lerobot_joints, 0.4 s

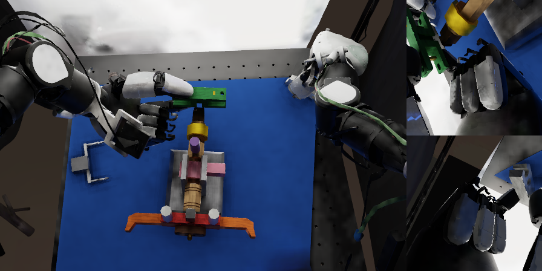R joints -26 -87 99 -81 -45 59, 624 -176 19, 45 62 -64, -81 58 -1, 11, tips 47 92 64, 49 54 69, 27 75 4, 40 74 -11, 54 71 -26. L joints 15 -84 110 145 -63 145, 530 36 120, 59 -80 3, 1 -3 -100, 25, tips 30 -100 71, 28 -51 74, 13 -73 13, 26 -76 -3, 41 -77 -15. Camera 174 17 684, 46 -1 -89, -2 -100 0
{"right_j1.pos": -25.9, "right_j2.pos": -86.9, "right_j3.pos": 99.2, "right_j4.pos": -80.9, "right_j5.pos": -44.6, "right_j6.pos": 58.9, "right_grip.pos": 11, "right_thumb_x.pos": 46.7, "right_thumb_y.pos": 91.7, "right_thumb_z.pos": 64.0, "right_index_x.pos": 48.6, "right_index_y.pos": 54.1, "right_index_z.pos": 69.2, "right_middle_x.pos": 27.2, "right_middle_y.pos": 74.7, "right_middle_z.pos": 3.6, "right_ring_x.pos": 40.3, "right_ring_y.pos": 74.4, "right_ring_z.pos": -10.8, "right_little_x.pos": 53.9, "right_little_y.pos": 71.1, "right_little_z.pos": -25.7, "left_j1.pos": 15.2, "left_j2.pos": -84.0, "left_j3.pos": 109.5, "left_j4.pos": 144.9, "left_j5.pos": -62.7, "left_j6.pos": 144.8, "left_grip.pos": 27, "left_thumb_x.pos": 30.4, "left_thumb_y.pos": -100.4, "left_thumb_z.pos": 70.7, "left_index_x.pos": 28.2, "left_index_y.pos": -51.4, "left_index_z.pos": 73.6, "left_middle_x.pos": 13.2, "left_middle_y.pos": -73.0, "left_middle_z.pos": 13.5, "left_ring_x.pos": 26.3, "left_ring_y.pos": -76.1, "left_ring_z.pos": -2.6, "left_little_x.pos": 41.4, "left_little_y.pos": -76.8, "left_little_z.pos": -14.6}

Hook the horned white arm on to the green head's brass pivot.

{"right_j1.pos": -24.6, "right_j2.pos": -85.7, "right_j3.pos": 97.7, "right_j4.pos": -80.4, "right_j5.pos": -44.9, "right_j6.pos": 57.1, "right_grip.pos": 0, "right_thumb_x.pos": 46.7, "right_thumb_y.pos": 91.7, "right_thumb_z.pos": 64.0, "right_index_x.pos": 48.6, "right_index_y.pos": 54.1, "right_index_z.pos": 69.2, "right_middle_x.pos": 27.2, "right_middle_y.pos": 74.7, "right_middle_z.pos": 3.6, "right_ring_x.pos": 40.3, "right_ring_y.pos": 74.4, "right_ring_z.pos": -10.8, "right_little_x.pos": 53.9, "right_little_y.pos": 71.1, "right_little_z.pos": -25.7, "left_j1.pos": 15.3, "left_j2.pos": -84.0, "left_j3.pos": 109.5, "left_j4.pos": 144.8, "left_j5.pos": -62.7, "left_j6.pos": 144.9, "left_grip.pos": 0, "left_thumb_x.pos": 30.4, "left_thumb_y.pos": -100.4, "left_thumb_z.pos": 70.7, "left_index_x.pos": 28.2, "left_index_y.pos": -51.3, "left_index_z.pos": 73.6, "left_middle_x.pos": 13.2, "left_middle_y.pos": -73.0, "left_middle_z.pos": 13.4, "left_ring_x.pos": 26.3, "left_ring_y.pos": -76.1, "left_ring_z.pos": -2.6, "left_little_x.pos": 41.4, "left_little_y.pos": -76.8, "left_little_z.pos": -14.6}
